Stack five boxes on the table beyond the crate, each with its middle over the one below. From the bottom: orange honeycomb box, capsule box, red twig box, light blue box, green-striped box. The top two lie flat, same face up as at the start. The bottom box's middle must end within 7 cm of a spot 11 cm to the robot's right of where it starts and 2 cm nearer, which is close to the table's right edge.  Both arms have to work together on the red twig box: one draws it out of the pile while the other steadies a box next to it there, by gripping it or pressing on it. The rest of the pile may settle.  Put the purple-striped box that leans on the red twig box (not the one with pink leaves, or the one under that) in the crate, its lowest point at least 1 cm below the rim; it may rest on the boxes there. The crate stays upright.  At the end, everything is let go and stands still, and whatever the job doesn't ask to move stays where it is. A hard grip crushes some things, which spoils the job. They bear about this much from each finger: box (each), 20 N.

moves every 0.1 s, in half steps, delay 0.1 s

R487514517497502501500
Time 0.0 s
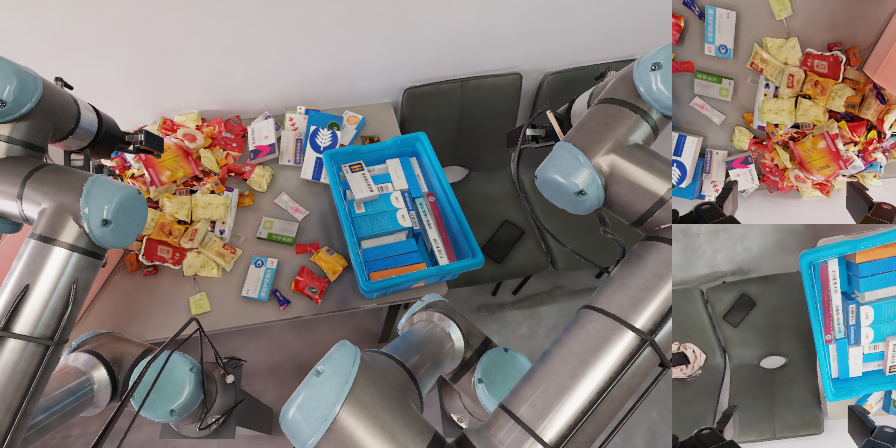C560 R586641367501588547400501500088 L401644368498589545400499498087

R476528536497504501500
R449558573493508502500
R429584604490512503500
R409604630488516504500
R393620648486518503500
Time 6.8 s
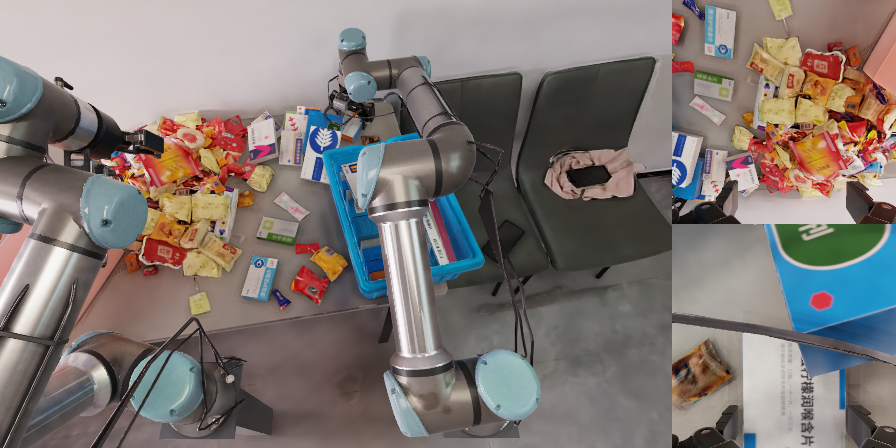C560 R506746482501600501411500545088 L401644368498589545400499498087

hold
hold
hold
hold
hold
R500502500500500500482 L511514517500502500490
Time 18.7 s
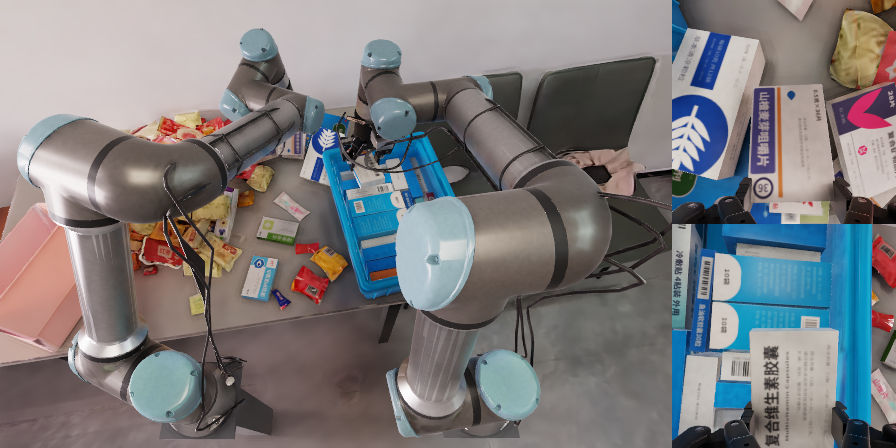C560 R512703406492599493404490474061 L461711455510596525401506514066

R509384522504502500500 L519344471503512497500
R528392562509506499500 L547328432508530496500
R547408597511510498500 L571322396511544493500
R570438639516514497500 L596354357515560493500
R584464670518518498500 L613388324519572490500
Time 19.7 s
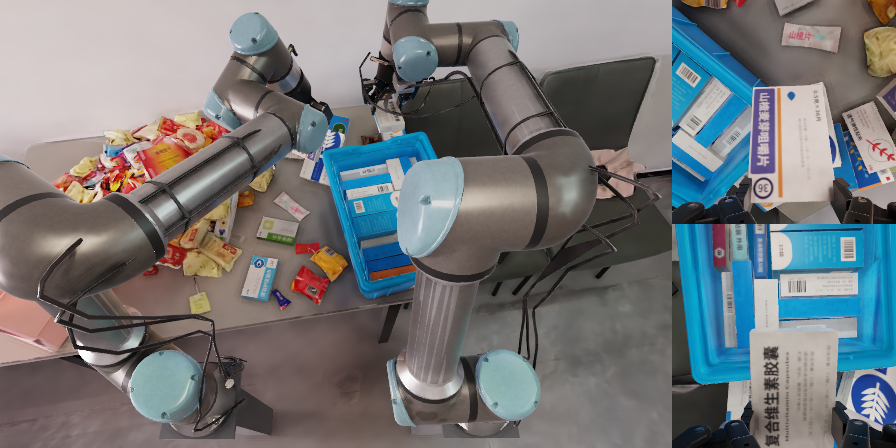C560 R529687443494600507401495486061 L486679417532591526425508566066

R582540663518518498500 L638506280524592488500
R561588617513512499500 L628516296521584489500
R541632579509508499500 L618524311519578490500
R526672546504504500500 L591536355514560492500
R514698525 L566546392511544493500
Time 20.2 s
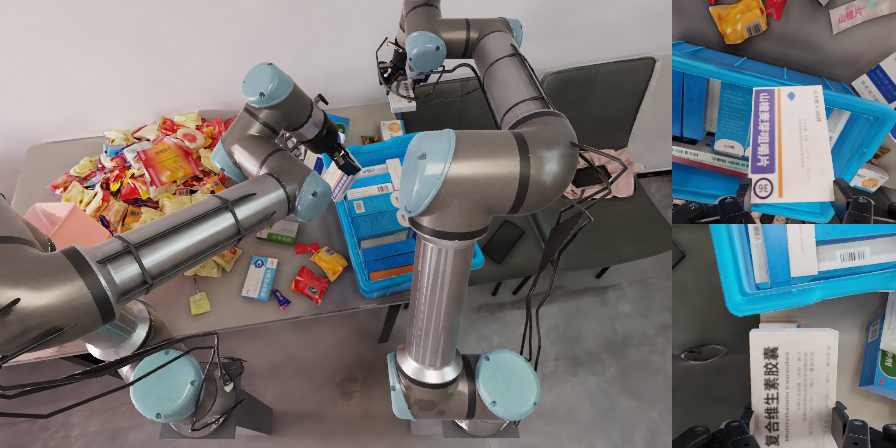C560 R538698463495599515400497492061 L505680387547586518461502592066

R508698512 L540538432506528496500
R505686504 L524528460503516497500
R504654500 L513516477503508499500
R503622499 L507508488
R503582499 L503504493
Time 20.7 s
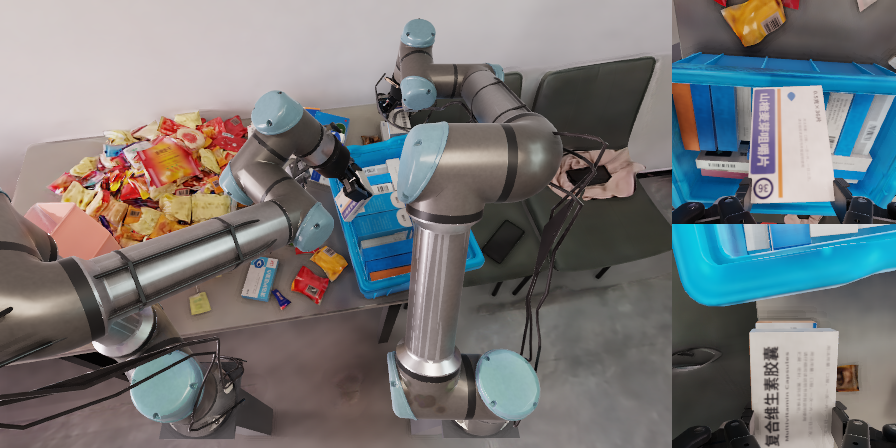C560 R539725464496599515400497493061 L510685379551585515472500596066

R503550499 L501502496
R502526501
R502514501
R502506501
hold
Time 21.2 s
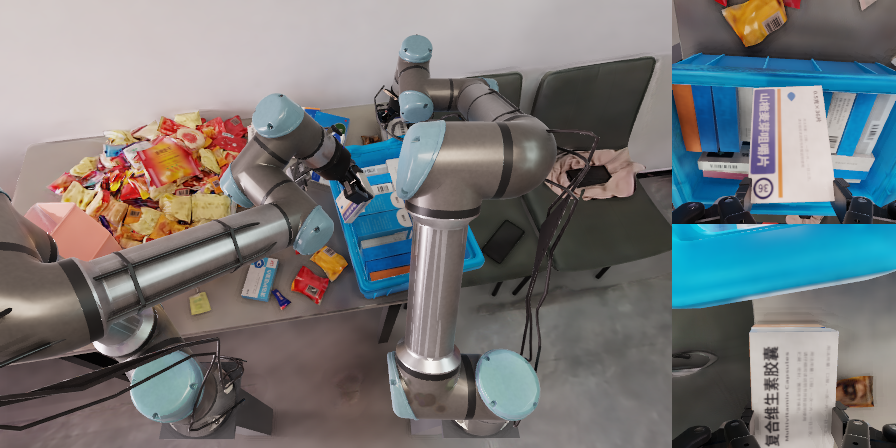C560 R539731464496599515400497493061 L510685378551585515472500596066

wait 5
R500514500501500498500 L521514508
R498530499501500496500 L539530515
R498536499 L549556516
R496538499 L551578517
R496528499 L556578517
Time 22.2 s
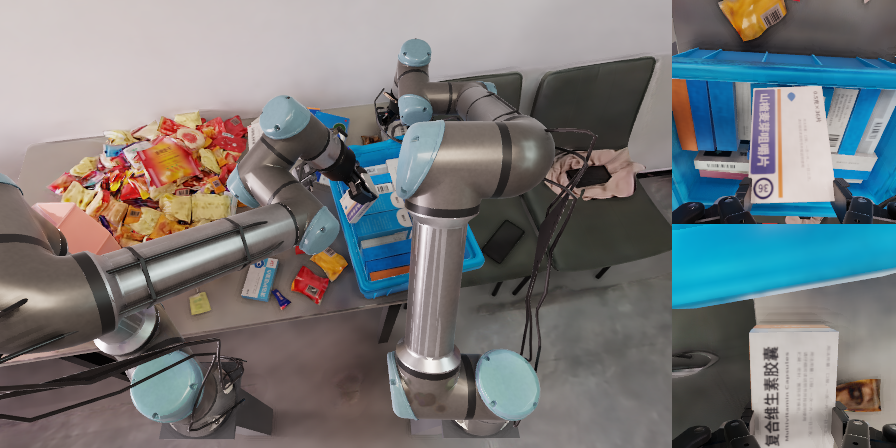C560 R540735464497599515400498493061 L515689380551585515472500596066

R498518499 L559572518
R498510499501500498515 L576568520
R498506499500500500515 L591564525
R498482495500500500515 L589576525
R498460493500500500515 L581592522
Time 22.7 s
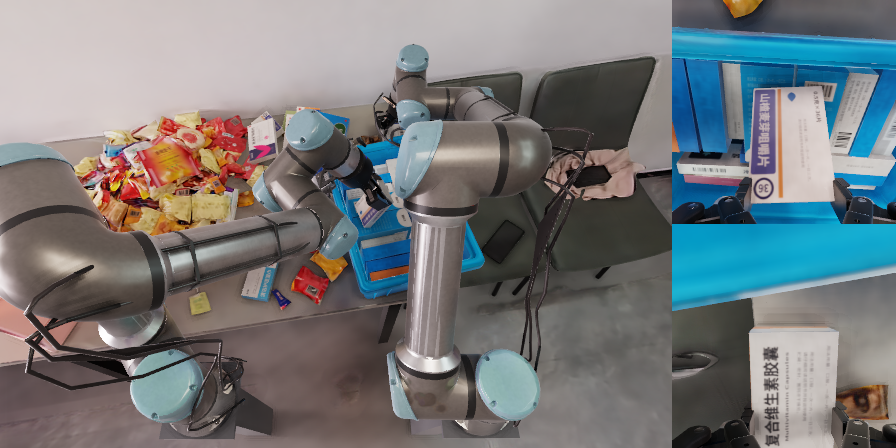C560 R540737464498599516400499493069 L525699383551585515472500596066

R492448493500496506496 L555596514
R485440494499492515491 L530596507
R466446500498478533491 L508586501
R450452507497466552491 L495578496
R432458511497454570500 L491556496
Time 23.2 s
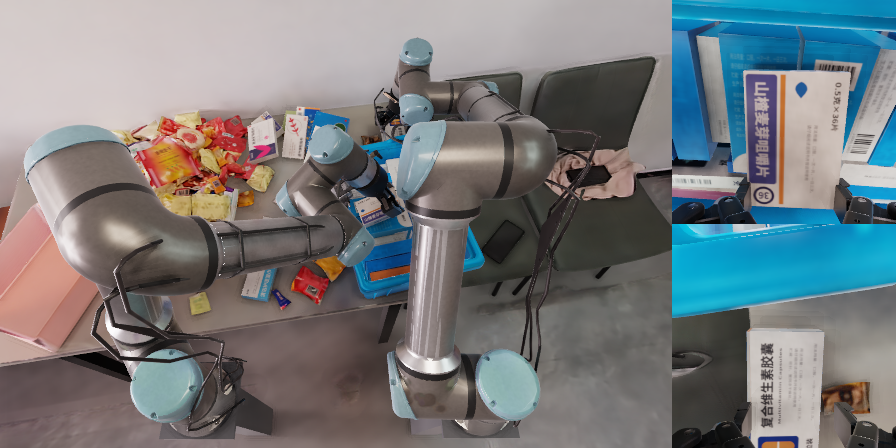C560 R537731463489598514401490487066 L531713385551585515472500596066

R420458515497448582500 L493538497
R413460516498442591500 L494522498500500500515
R408462517496440597500 L496514499500500500515
R408460517497440599500 L485486494500500500515
R410460518497440599500 L473462492500500500515
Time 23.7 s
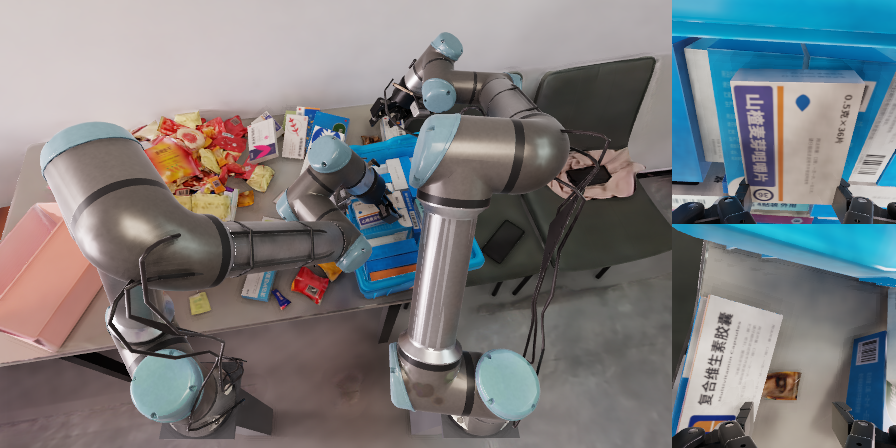C560 R524727464445583501423449462066 L530717384551585515472500596080

R416460518497444593500 L466438494
R425462517498450587500 L463420497500498500500
R437470515499460570500 L445428533495486502500
R446480512500468558500 L427440569492474504500
R454498504501480539500 L403458617490458505500
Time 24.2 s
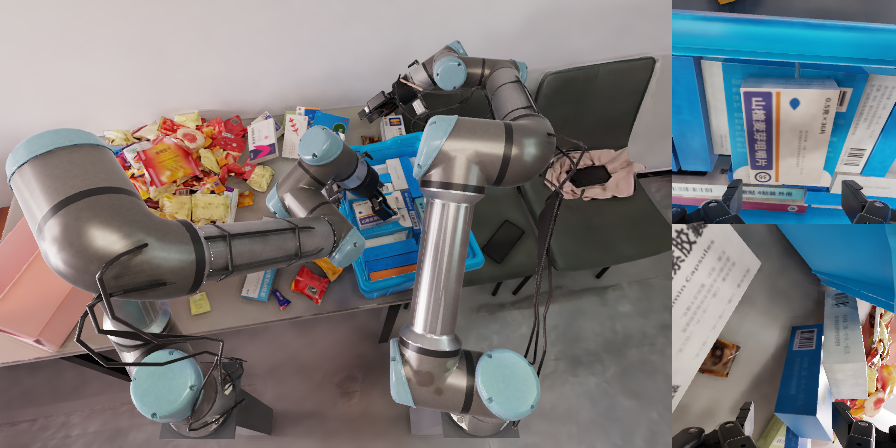C560 R512722466417552480465423447066 L524708386550585516469500595081

R458516499500488523500 L383474653487446506500
R467516496500494513500 L367486679486436508500
R477514498500496506500 L358494692484432509500
R487506500 L353498699484430509500
R494500500 L350500700484428509500
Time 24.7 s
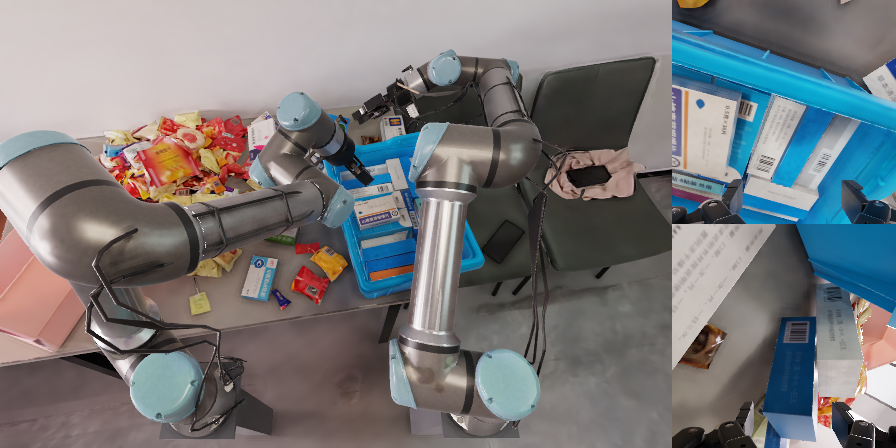C560 R507725466413543475476420446066 L506705410541588524442505581081

L348500701484428509500
R498496499 L348502701484428509500
R500496500 L348504701483428511500
L348506701483428511500
L348518700483428511500
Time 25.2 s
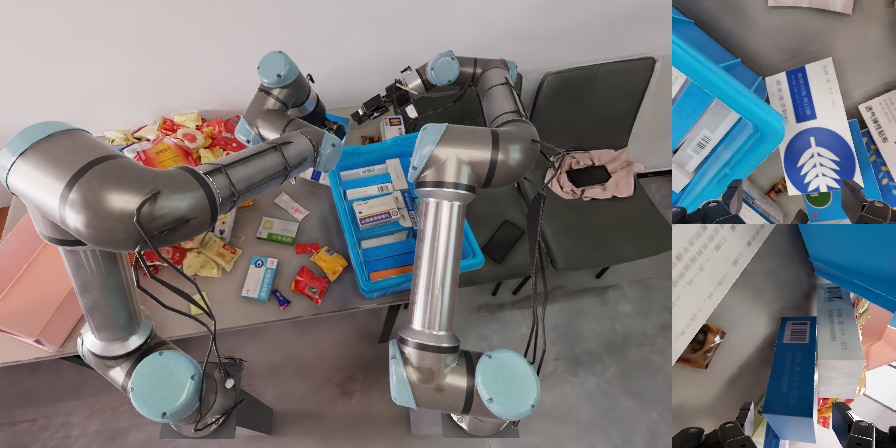C560 R506725466413543475476420445066 L484705440527592529416507554081

L352530697484430509500
L369556673486438508500
L386578650487446506500
L418586604492462505500
L447586568494476504500
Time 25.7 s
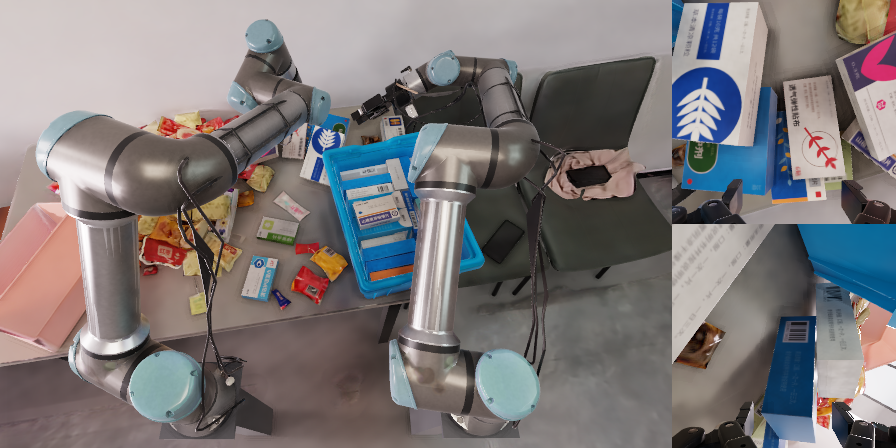C560 R506724466413543475476420445066 L465712467513595528403507523081

L469566537497486503500
L484544520497492501500
L492524510
L496512505
L499506504
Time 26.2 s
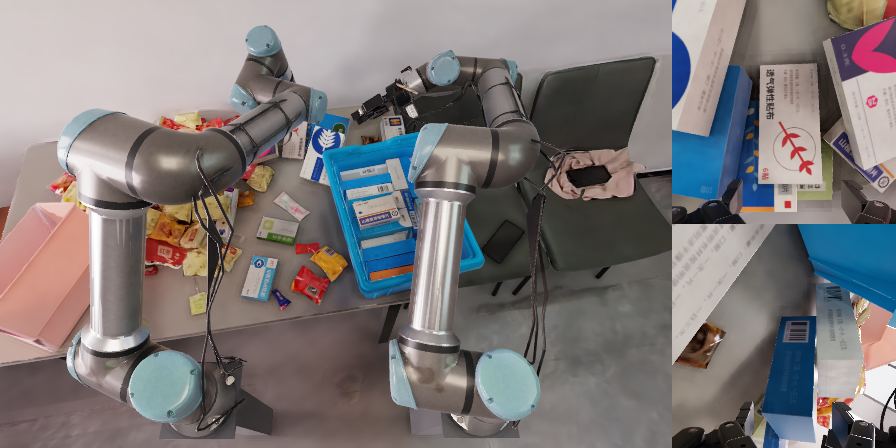C560 R506724466413543475476420445066 L461720471511596527402506517081

hold
hold
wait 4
R482508496 L497510497511500498500
R467516492 L496522494520498497500
R457520490 L499546502520498497500
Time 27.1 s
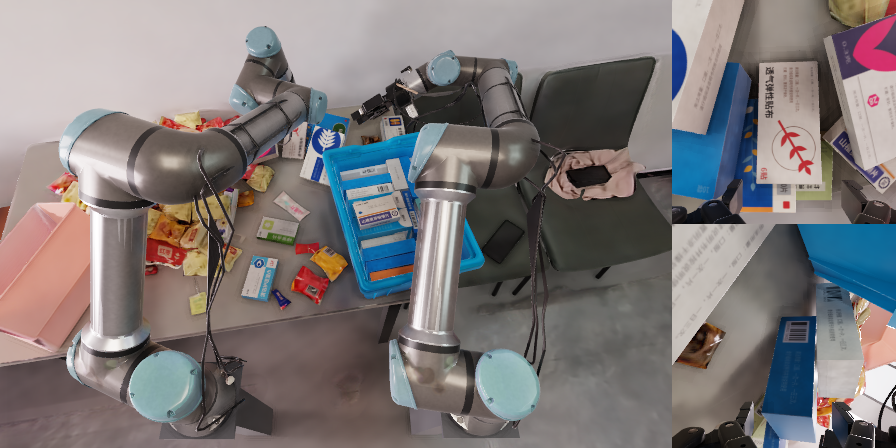C560 R506725466413543475476420445066 L461721472511595528402506517081

R451522488499500502500 L505560510518498498500
R463516490 L509566516511498498500
R474512495 L509570521507498498500
R484506496499500502484 L507554515
R492502499500500500484 L505536510
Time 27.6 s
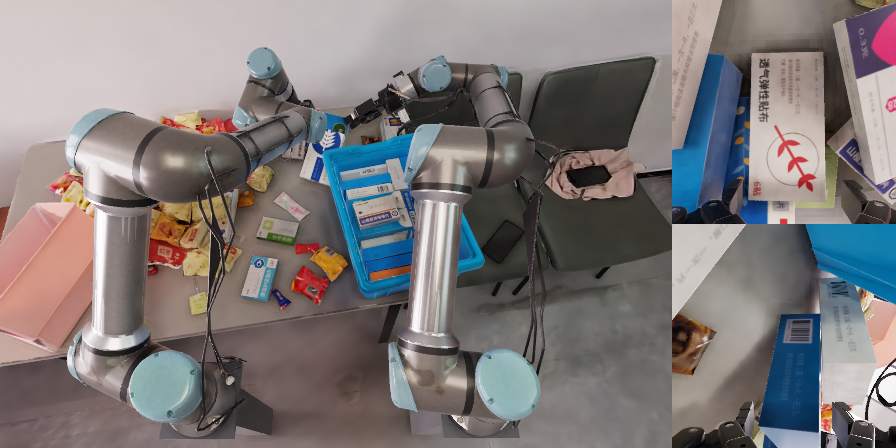C560 R500727465413542475476419446066 L461730474512592536402506516081

R494502500500500500484 L504520506500500500483
L503510503500500500483
R498502499500500500493 L502504501500500500483
hold
L503482503
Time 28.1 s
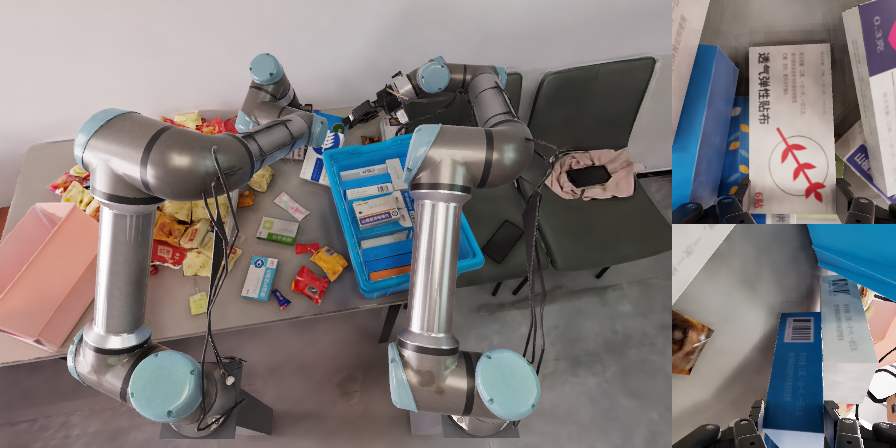C560 R500728465413542475476419446051 L461732475512592537401506516064

L502466507
L504436508
L503410510
L501386498
L500372487
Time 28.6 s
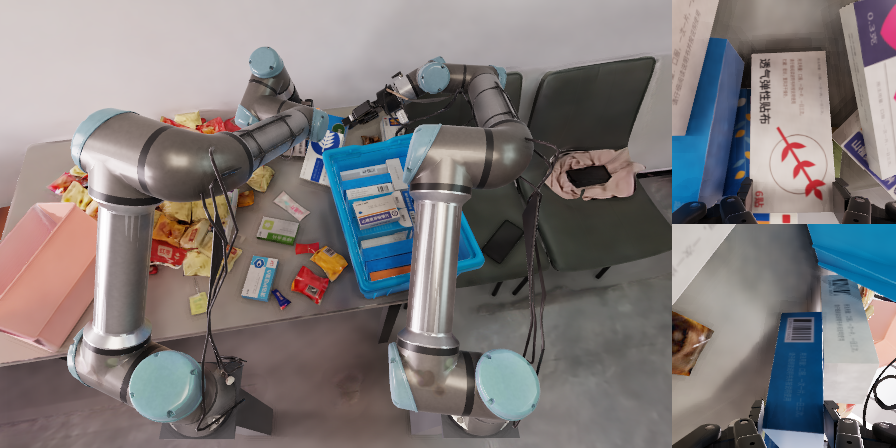C560 R500728465413542475476419446051 L462726476512592536401506516064

L500364477
L499362468
L499378468
L500396472
L500428478
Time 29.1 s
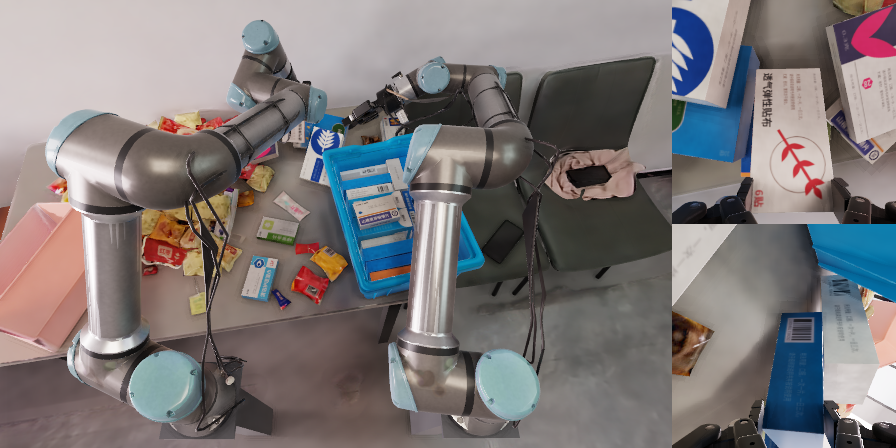C560 R500728464413542475477419446051 L462707472512592536401506516064

L499452487
L499470491
L500482496
L499488497
L499490497
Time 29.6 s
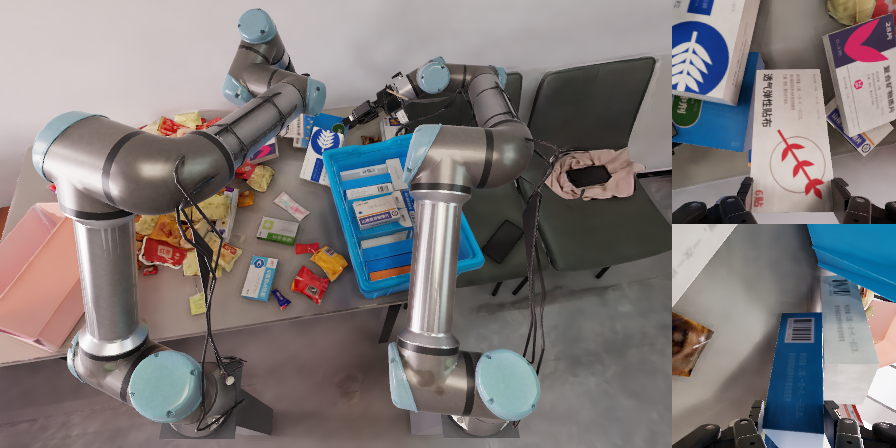C560 R500728464413542475477419446051 L462702471512592536401506516064

L500492500
L500494500
hold
hold
hold
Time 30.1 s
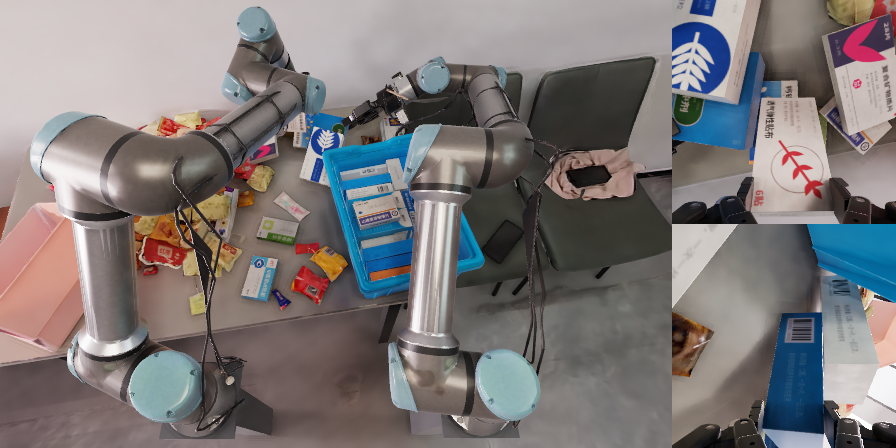C560 R500728464413542475477419446051 L462701470512592537401506516064

hold
hold
R499498502500500500516
R499498502500500500516
R499498502500500500516
R500500500500500500516
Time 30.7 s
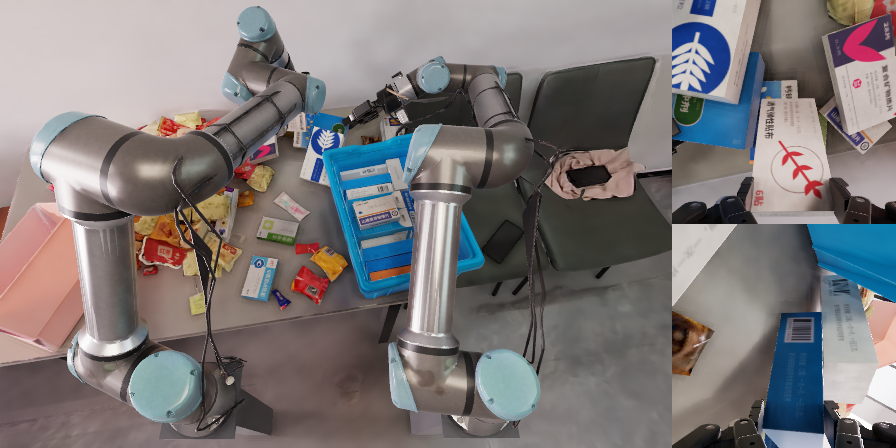C560 R500727465413542475476420445060 L462701471512592537401506516064

R498502499500500500507
hold
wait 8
R521488506 L501476498
R543478512 L501450498
R564440517 L524402494502498501500
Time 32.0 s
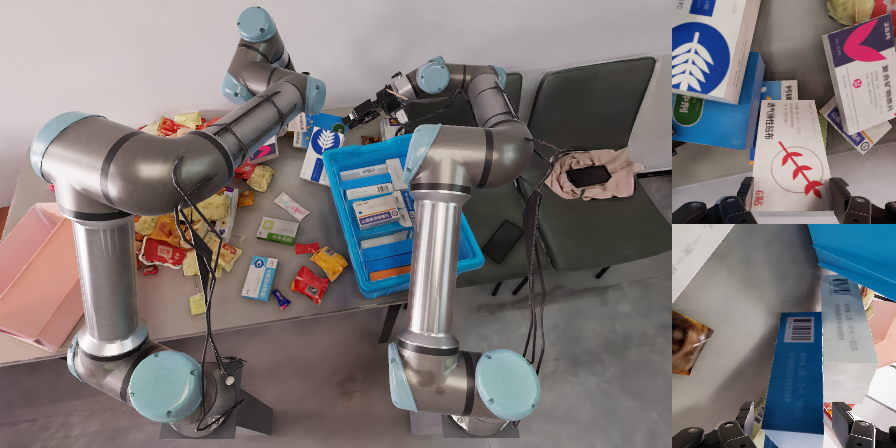C560 R500727465413542475477420445067 L462701470512592536401506516064

R580406521 L545356489504496501500
R602388508500506489500 L593346479507492503500
R622378494501510479500 L635350469511488504500
R654392470506520462500 L676382459514484503500
R679410450507528447500 L702412452516480504500
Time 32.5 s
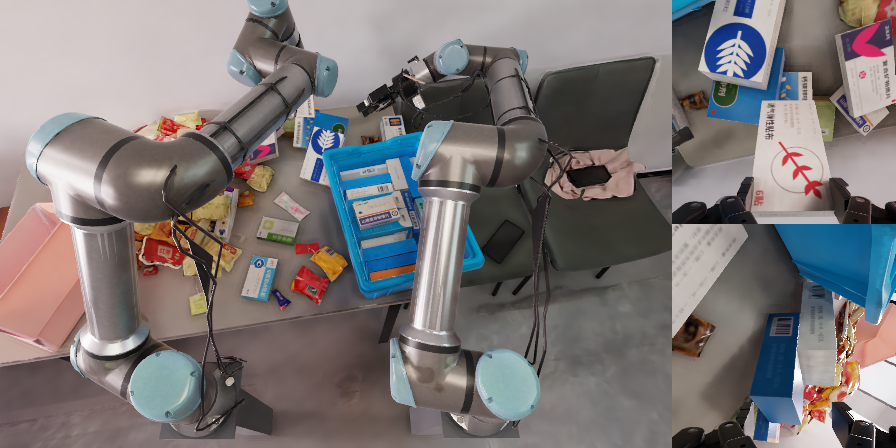C560 R515713466415547477471421446067 L474681468509591539401504513064

R698432433509536435500 L720442448518478504500
R710446423510540427500 L730464445518478504500
R717452417512542423500 L732482444520478503500
R720456414512544421500 L734500445518478504500
R723458412512544421500 L716516448518480504500
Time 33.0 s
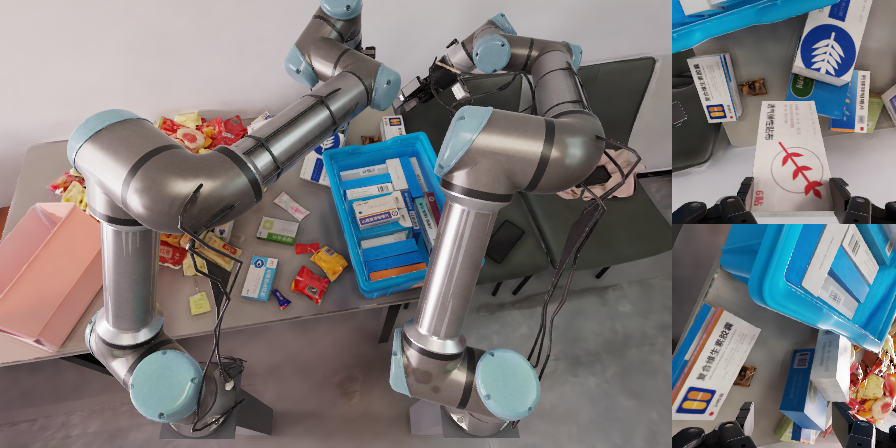C560 R545704456434575494437440451067 L507675460502588548400501502064

R723458411512544421500 L699528453516480504500
R723458412512544421500 L651550462512486502500
R721456412512544421500 L608570474508490501500
R704460418512540428500 L580606474506494500500
R686462424509538435500 L563634474
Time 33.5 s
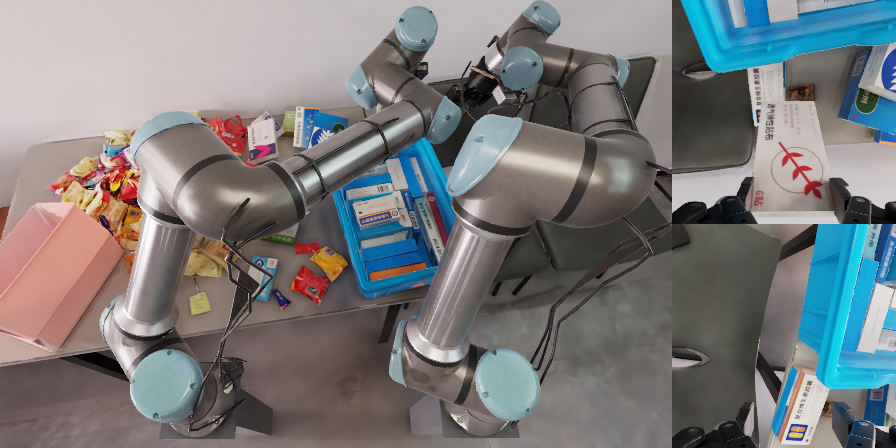C560 R578698443470595510410475466067 L532681455497584554400500494064

R651468439509530448500 L553646473
R621474451507524458500 L546648474
R580482468504516472500 L531620497
R550488480503510482500 L518596520497500501500
R528492489502506490500 L507568556494500500500
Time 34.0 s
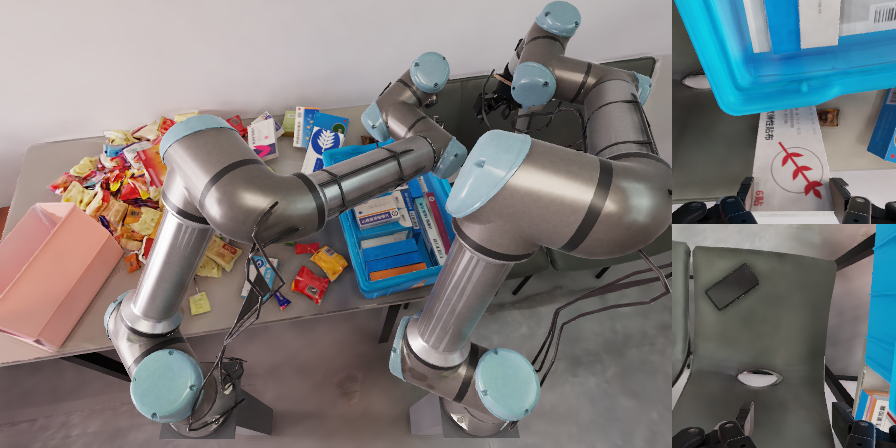C560 R596694435494598516403498477067 L539701452496584555400500493064

R515494495 L498550587489500500500
R508496496 L494542609485500499500
R505498498 L489544620484500498500
L488558617481500499500
L488572611481500499500
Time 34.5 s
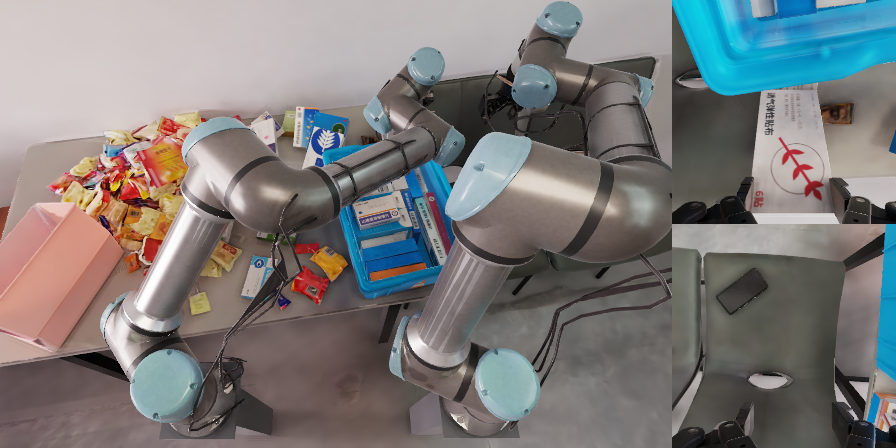C560 R598694435497599517402500479067 L539709466497587549400500493064

L490592590479500499500
L490608571479500499500
L492606544481500499500
L495596524484500498500
L496570511487500500500
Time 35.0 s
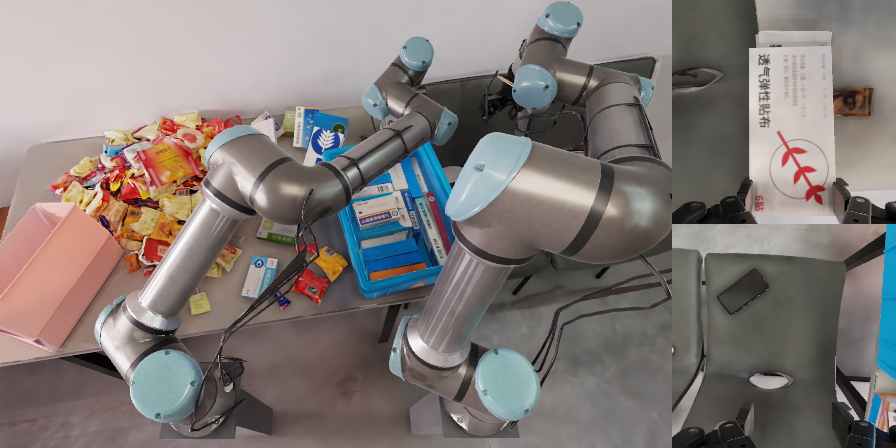C560 R598694434497598517402500479067 L538723477497591540400500493064

L496544505492500499500
L497526503
L497512501
L497506501
hold
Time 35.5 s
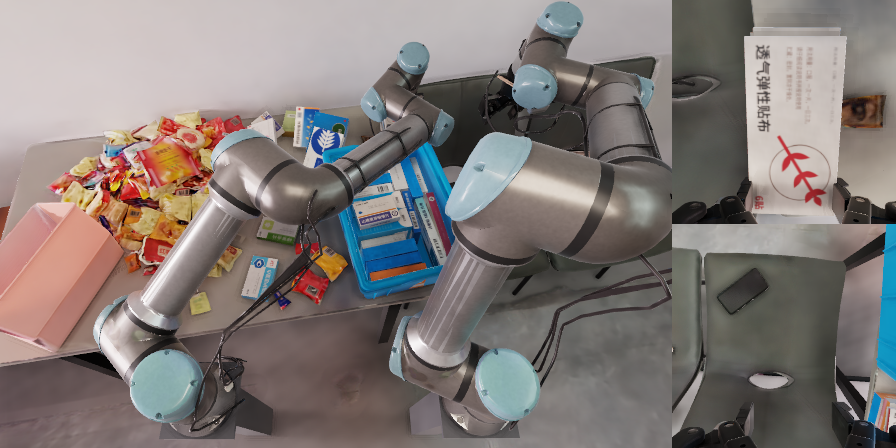C560 R598694435497598517402500479067 L538728478497593537400500493064

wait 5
L501512498499500497500
L500524496495500496500
L500532496494500493500
L500538496493500495500
L500530496
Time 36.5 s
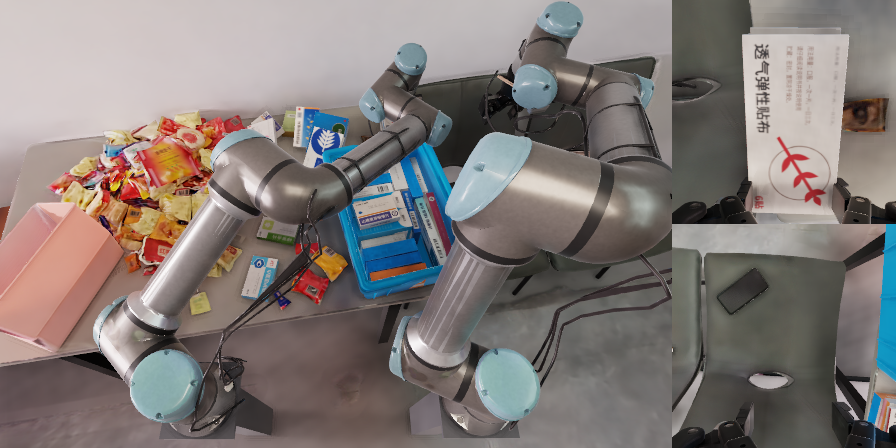C560 R598694435497598517402500479067 L537731478499594535400502493064

L499522497
L501514498498500499516
L500508500500500500516
L499480491500500500516
L500454483500500500515
